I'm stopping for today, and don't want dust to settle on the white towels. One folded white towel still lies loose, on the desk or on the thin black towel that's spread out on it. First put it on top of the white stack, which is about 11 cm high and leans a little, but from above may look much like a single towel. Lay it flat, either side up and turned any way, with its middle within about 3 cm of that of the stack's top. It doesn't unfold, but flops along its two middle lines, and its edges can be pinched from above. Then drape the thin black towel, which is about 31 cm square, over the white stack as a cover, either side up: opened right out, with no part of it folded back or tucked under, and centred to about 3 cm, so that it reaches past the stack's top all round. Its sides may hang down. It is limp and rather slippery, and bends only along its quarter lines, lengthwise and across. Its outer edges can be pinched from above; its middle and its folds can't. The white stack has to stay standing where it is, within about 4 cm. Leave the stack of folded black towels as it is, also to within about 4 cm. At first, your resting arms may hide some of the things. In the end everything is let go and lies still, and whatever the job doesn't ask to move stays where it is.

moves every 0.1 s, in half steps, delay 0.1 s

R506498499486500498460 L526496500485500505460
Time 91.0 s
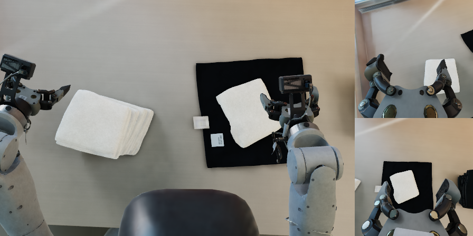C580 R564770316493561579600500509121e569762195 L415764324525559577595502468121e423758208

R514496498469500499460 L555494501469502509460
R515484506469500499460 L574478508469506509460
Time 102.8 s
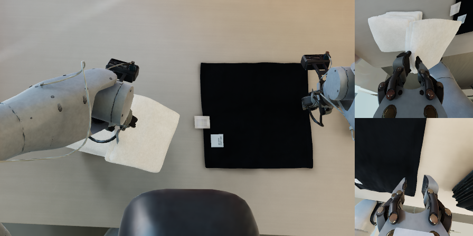C580 R591806313492600499599509507041e610703247 L459759294500600499596500472009e413642258

L435500521
L433506526
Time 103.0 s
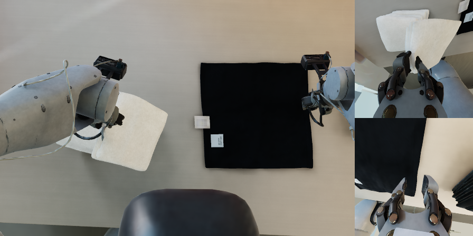C580 R591806313492600499599509507041e610703247 L450759296500600499595500470009e408643256

L439508523
L441514522
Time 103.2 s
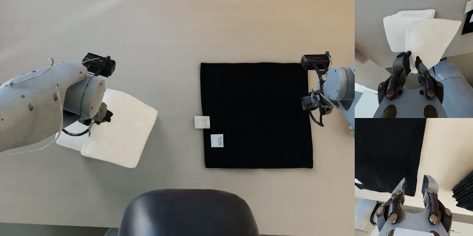C580 R591806313492600499599509507041e610703247 L446760297500600499596500471009e406643255

L439522525
L443524522e465524498
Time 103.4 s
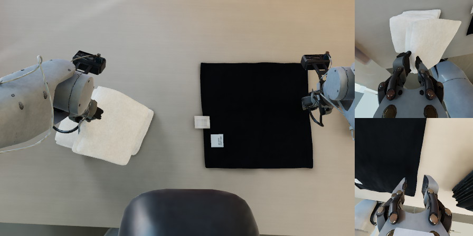C580 R591806313492600499599509507041e610703247 L440763300500600499595500470009e403645255

L448532519e466530502
L450540519
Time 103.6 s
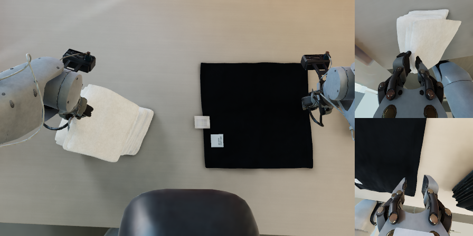C580 R591806313492600499599509507041e610703247 L435766301500600499596500470009e401648256

L452538514
L458544513
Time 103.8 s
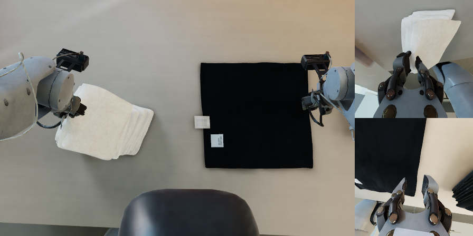C580 R591806313492600499599509507041e610703247 L430770302500600499596500471009e399651257

L464550514
L468550512
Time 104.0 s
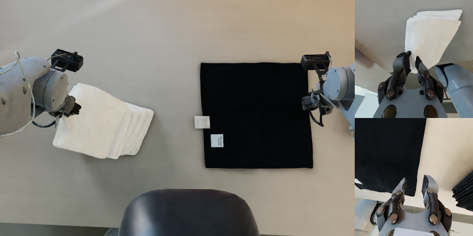C580 R591806313492600499599509507041e610703247 L426777304500600499596500471009e398655259

L479528508
L487524506e491520506
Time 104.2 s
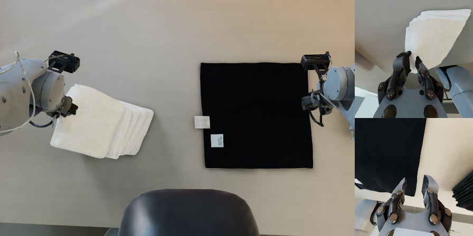C580 R591806313492600499599509507041e610703247 L424779304500600499596500471009e398656259

L491526508e491524506
L495528505
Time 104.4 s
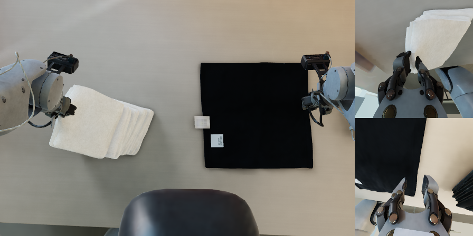C580 R591806313492600499599509507041e610703247 L423782304499600499596500471009e397658260

L497520507
L497514507
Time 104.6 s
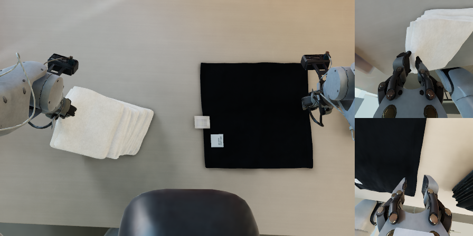C580 R591806313492600499599509507041e610703247 L422785304500600499596500471009e397660261

L497512509
L499512508
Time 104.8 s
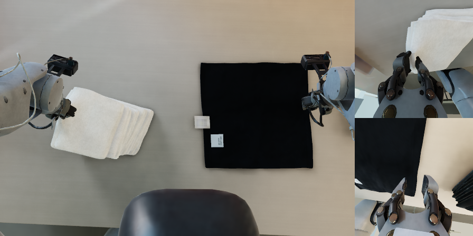C580 R591806313492600499599509507041e610703247 L422786304500600499596500471009e397661262

L499510506
L499510506
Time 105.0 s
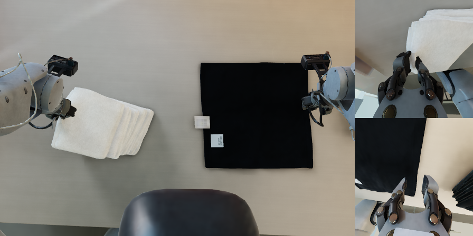C580 R591806313492600499599509507041e610703247 L422788304499600499596500472009e397662262

L499508506
L501502506
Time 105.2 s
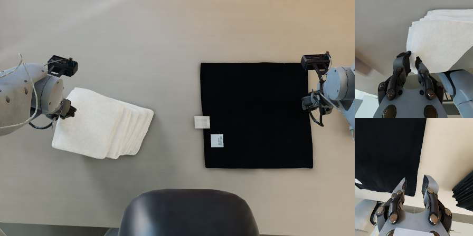C580 R591806313492600499599509507041e610703247 L421789305499600499596500472009e397663262

L503498506
L503498506
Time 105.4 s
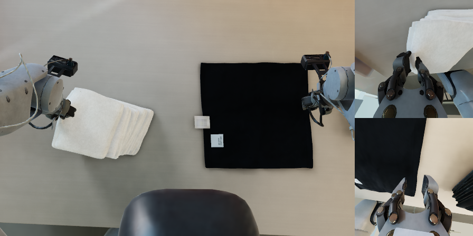C580 R591806313492600499599509507041e610703247 L421789305499600499596500472009e397663263

L503498504
L503498504
L503498504
L503498504
hold
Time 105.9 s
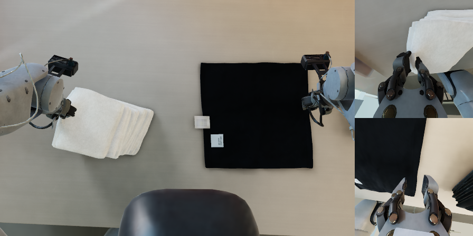C580 R591806313492600499599509507041e610703247 L421789305500600499596500471009e397663263

hold
hold
L500498500502500500532
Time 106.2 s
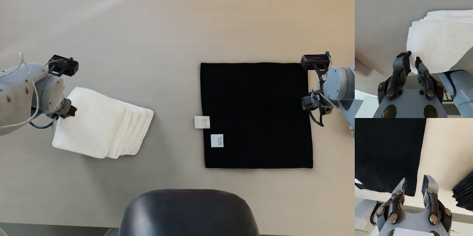C580 R591806313492600499599509507041e610703247 L422789305500600499596500471009e397663263

L500500500500500500532
L498500498500498500524
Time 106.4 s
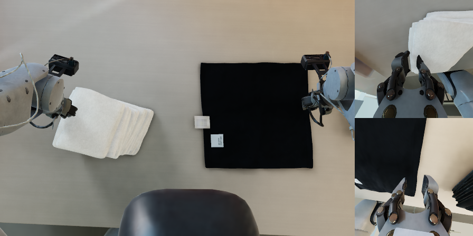C580 R591806313492600499599509507041e610703247 L422789305500600500596500471034e397663263

L498502498500498500506
L500500498
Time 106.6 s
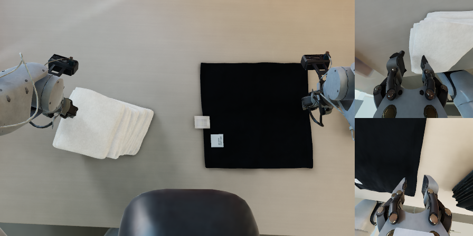C580 R591806313492600499599509507041e610703247 L422789305500600500596500471039e397663263

hold
hold
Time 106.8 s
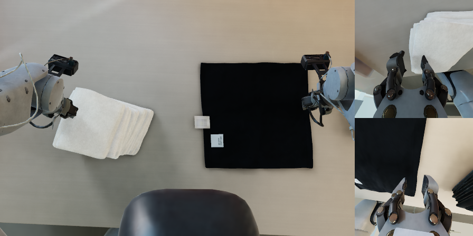C580 R591806313492600499599509507041e610703247 L422789305500600500596500471039e397663263

hold
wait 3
L520478501
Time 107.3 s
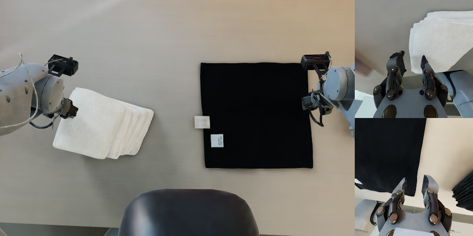C580 R591806313492600499599508507041e610703247 L422789305500600500596500472039e397663262

L541456501500498498500
L552446507502498498500
